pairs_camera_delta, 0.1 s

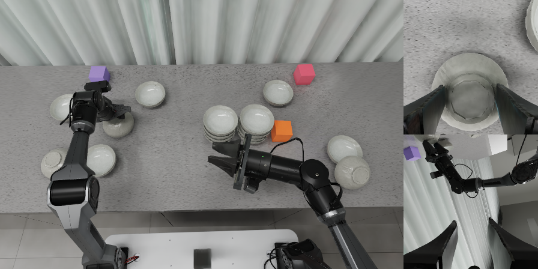R 30 47 606, -96 -19 21, -28 71 -64, 32. L -321 -70 909, -2 9 100, 99 -13 3, 56. Camera 850, 0 -44 -90

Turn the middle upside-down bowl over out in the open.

R: grip=-1 | L: position x=+59 y=+6 z=-43 rotation rx=+2.6 ry=+12.0 rz=-8.2 grip=-41
